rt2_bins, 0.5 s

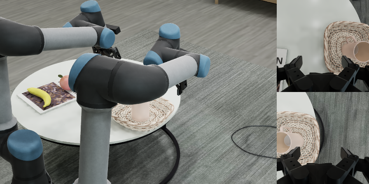R 563 43 211, 23 13 -97, 7 -99 -12, 85. L 558 367 214, 25 -12 -96, -2 -99 12, 85. Camera -728 -910 1120, 65 57 -50, 66 -76 0

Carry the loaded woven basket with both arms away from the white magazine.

0 128 128 128 128 128 128 0 128 128 129 128 128 128 0
